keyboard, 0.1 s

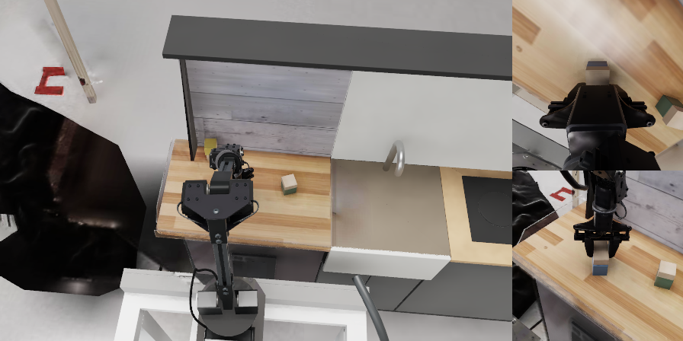R -45 951 513, 0 100 -2, 83 1 56, 28. Camera 995, 0 86 51, 100 0 0

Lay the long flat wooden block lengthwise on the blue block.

> d1 r1 z23
